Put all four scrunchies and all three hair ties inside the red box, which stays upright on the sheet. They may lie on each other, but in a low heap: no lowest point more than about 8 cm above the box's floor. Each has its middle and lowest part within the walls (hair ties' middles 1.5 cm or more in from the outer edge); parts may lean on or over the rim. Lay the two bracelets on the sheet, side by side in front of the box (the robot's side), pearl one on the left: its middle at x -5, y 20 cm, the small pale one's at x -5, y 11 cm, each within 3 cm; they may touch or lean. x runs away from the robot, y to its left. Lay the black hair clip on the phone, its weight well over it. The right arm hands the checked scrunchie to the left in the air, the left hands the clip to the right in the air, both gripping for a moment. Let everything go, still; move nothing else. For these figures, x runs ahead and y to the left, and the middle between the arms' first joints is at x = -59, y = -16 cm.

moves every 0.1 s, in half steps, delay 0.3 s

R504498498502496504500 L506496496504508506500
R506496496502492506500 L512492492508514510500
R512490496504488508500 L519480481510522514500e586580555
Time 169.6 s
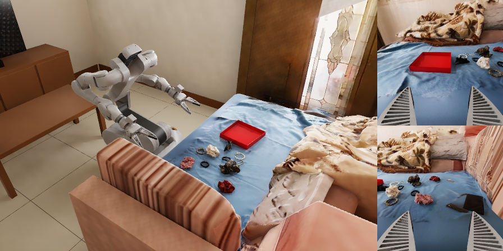C534 R437771605577538448444500417119e314719709 L510774715578539451446503416118e367720788

R516490495504486510500 L523478477513526516500e636614562
R520488493504484512500 L523472467515532516500
R520486493504484514500 L527468467515532516500
R522482493504484514495 L531466471510532510500e716552559
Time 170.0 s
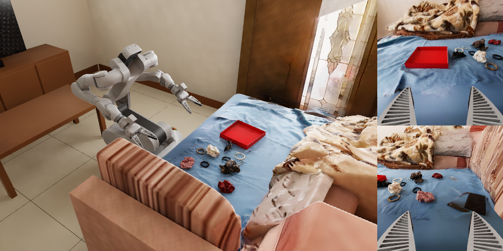C534 R437771604578543454449499414119e314725705 L512774715568550447437504422118e378729794

R518484495502490506495 L525470479506520504500e645478575
R514488498 L518486495508506504500e593438579
R510492498502492506500e518548423 L516490495514512512500e641392593
R514492494506484512500e545584356 L523492479516518513500e681370584
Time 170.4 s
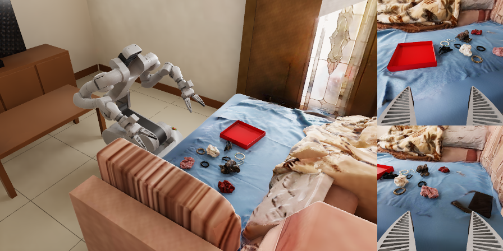C534 R440770603577552464459498409116e318742690 L515770709551560439422501437118e412745805

R520484487502482514500 L535488465519522515500e708366561
R522480487502484512500 L542488443514516510500e695376534
R518484487502486510500e484476316 L550490430510508504500e666392511
R509490484502488512500e464446329 L546498432506502498500e622412494
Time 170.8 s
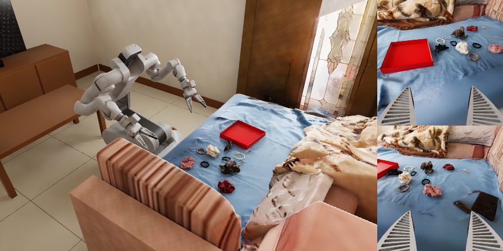C534 R441769602576558471466499406114e322751673 L516770706543566438418499443118e430734815

R509490484502488514500e475438341 L538502437
R513486484502488514500e489436358 L526508433498500496500
R513486482500488512500e498438384 L530504431496498496500
R509490484498494506500 L525496457e545468481
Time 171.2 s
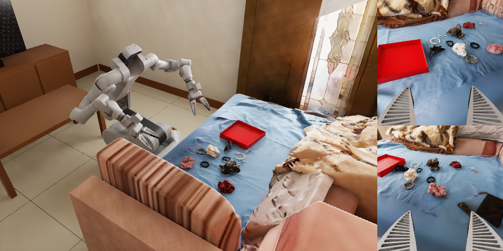C534 R444767602575563480474500403114e324752646 L523770693538570439415499447118e457717818

R514498492500496506495 L527494457e547464476
R520502495502494508495e490440440 L522508443498498496500
R526502491500492508500e490426434 L534500431496498494500
R514506498500496506500 L529488455498498494500
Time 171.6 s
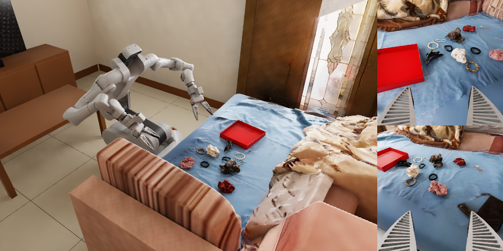C534 R446766600571569485480500402113e322741626 L526773682538569438416499446118e470711813

R516510499502498506500 L537480455498496492500e537524465
R526516499502498508500e507442454 L528498441496498496500e540556451
R534514495500498508500e514432446 L535486421492498494500
R520512501500498506500 L530482449494498494500
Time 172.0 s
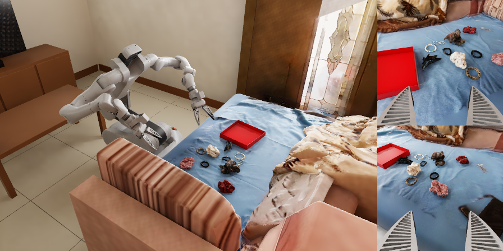C534 R450767599569572488483500401109e322731616 L529776672540568439416499445118e480707805

R522516499502498506500 L526482449496498494500
R532522499502500506500 L524504441
R542518495500500506500 L528500425496498496500
R528506495 L522490449494498496500
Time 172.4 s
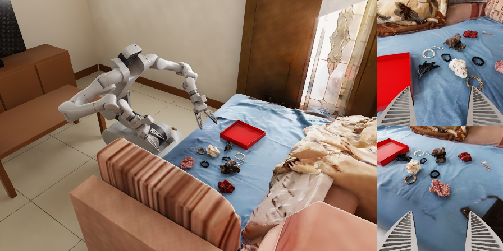C534 R455770598565575490484500401109e324722608 L533777661542566438417500444118e487717796

R530506493498500504500 L516494451
R536518497500502506500 L520508441498498498500
R542518495500500508500 L526506427
R528508495 L516498451496498498500
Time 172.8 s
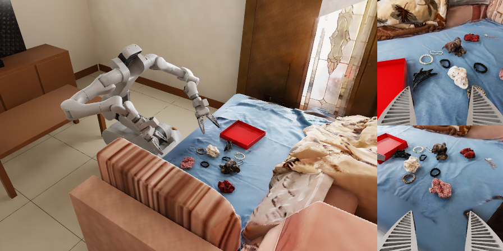C534 R460774598562578490484501401109e330715602 L537778650543564437418500443118e491724786

R536494485496500502495 L516496451496498498496e505524458
R542506491500502504495 L518508439
R563490482496500502500e583548465 L518512425496500500500
R563472478e575552474 L512502452
